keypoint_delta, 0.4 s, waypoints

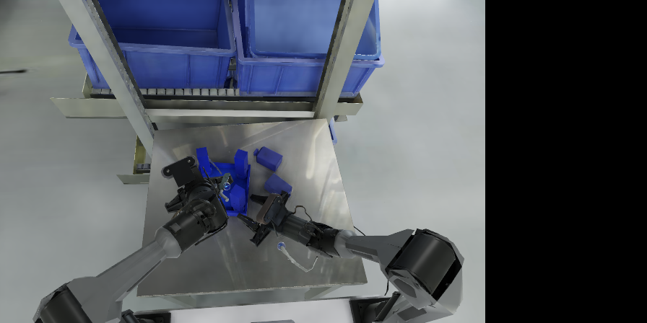R 2 783 294, -77 38 51, -55 0 -84, 49. L -130 694 322, -25 76 59, -89 5 -45, 30. Camera 849, -2 87 49, 100 2 0

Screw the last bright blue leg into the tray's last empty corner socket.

R500500500503501505498501497 L497517503515489518460494491
